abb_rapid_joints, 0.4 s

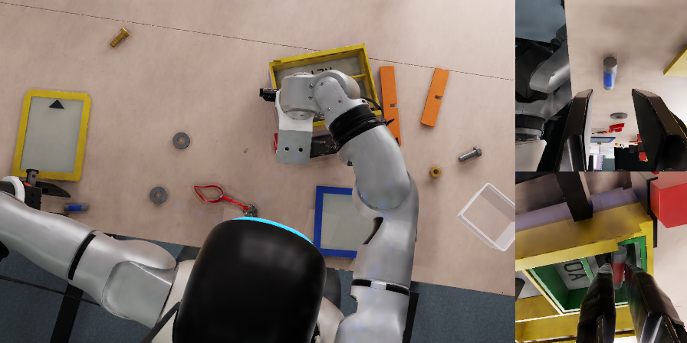R joints -98 -13 79 52 -29 -56 59, 324 32 62, 16 6 -99, -25 97 2, 9. L joints -29 94 -134 48 94 86 55, 61 345 33, 16 -51 -84, 95 30 -1, 29. Camera 56 7 920, 17 6 -98, 30 -95 0
T_ROB_R: MoveAbsJ [-97.9,-12.7,79.5,52.3,-29.2,-56.1,59.1], vmax, fine, tool0;
T_ROB_R: g_MoveTo 9.3;
T_ROB_L: MoveAbsJ [-29.5,93.9,-134.0,48.0,93.9,85.6,55.3], vmax, fine, tool0;
T_ROB_L: g_MoveTo 28.9;

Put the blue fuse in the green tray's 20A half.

T_ROB_R: g_MoveTo 0.0;
T_ROB_L: MoveAbsJ [-28.0,90.6,-134.9,50.5,95.0,85.4,51.3], vmax, fine, tool0;
T_ROB_L: g_MoveTo 29.6;
